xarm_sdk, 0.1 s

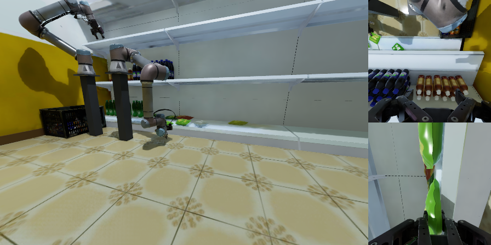R 266 -517 -958, 94 34 0, 0 0 -100, 27. L 262 271 -36, 47 1 -88, 0 100 1, 88. Camera -991 -1208 -608, 91 35 -23, 36 -93 0
right.set_servo_cartesian([265.8, -516.6, -957.8, -89.8, 0.1, -70.0])
right.set_gripper_position(258)
left.set_servo_cartesian([261.6, 270.8, -36.1, 179.1, 27.8, 179.8])
left.set_gripper_position(850)

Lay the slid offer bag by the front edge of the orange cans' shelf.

right.set_servo_cartesian([265.6, -517.6, -952.1, -89.7, 0.0, -70.0])
right.set_gripper_position(259)
